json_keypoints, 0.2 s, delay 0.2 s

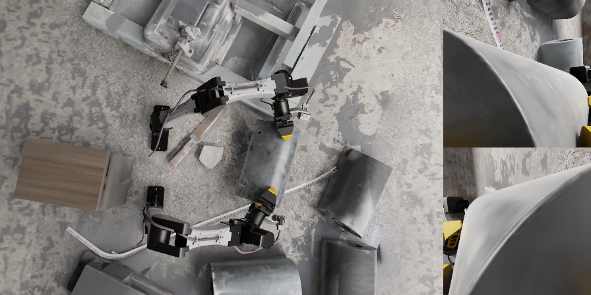R 458 -76 148, 48 81 -34, -12 -32 -94, 87. L 514 155 158, 28 -87 -40, -8 -44 90, 72. Camera 276 -10 1188, -1 10 -100, 100 5 0
{"right": {"points": [400.0, -173.4, 188.4, 464.1, -59.2, 198.2, 451.7, -93.5, 97.9]}, "left": {"points": [480.6, 259.9, 205.8, 509.8, 134.9, 199.0, 517.5, 175.2, 116.3]}}

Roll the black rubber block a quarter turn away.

{"right": {"points": [395.3, -177.6, 195.1, 460.8, -68.5, 195.8, 450.6, -94.7, 116.0]}, "left": {"points": [480.7, 263.8, 207.4, 510.8, 140.9, 198.4, 518.1, 175.4, 124.5]}}
